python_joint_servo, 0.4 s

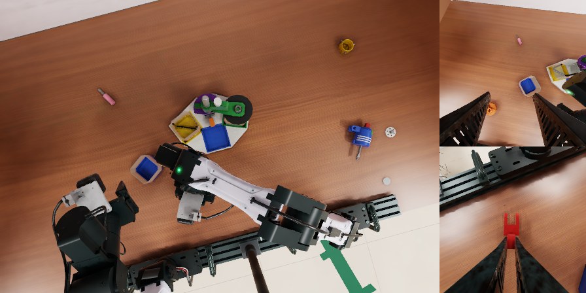R joints 52 130 96 -67 -37 -107, 160 118 40, -56 25 -79, 43 90 -2, 12. L joints 6 55 53 -51 -3 -1, 256 284 209, 61 10 -79, 15 -99 -1, 69. Camera 263 22 888, 4 -1 -100, -26 -97 0
right.servo_j([0.903, 2.277, 1.676, -1.168, -0.654, -1.860])
right.gripper.move(0.012)
left.servo_j([0.099, 0.956, 0.928, -0.895, -0.051, -0.024])
left.gripper.move(0.069)

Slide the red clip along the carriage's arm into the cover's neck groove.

right.servo_j([0.670, 1.932, 1.494, -1.186, -0.671, -1.686])
right.gripper.move(0.000)
left.servo_j([-0.205, 0.983, 0.666, -0.436, -0.046, 0.088])
left.gripper.move(0.084)
